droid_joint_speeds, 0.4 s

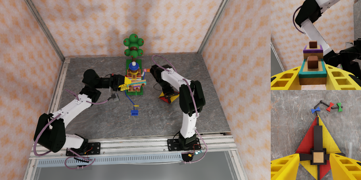R joints 21 110 85 -71 31 107, 341 -262 91, 9 -51 -86, -99 -12 -3, 47. L joints -24 79 52 41 70 90, 236 12 344, -13 -99 8, 20 -11 -97, 31. Camera -175 4 956, 52 -3 -85, -5 -100 0

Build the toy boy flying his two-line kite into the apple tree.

[0.00, -0.01, -0.01, 0.01, 0.01, 0.00, 0.50, 0.00, 0.00, 0.00, 0.00, 0.00, 0.00, 1.00]
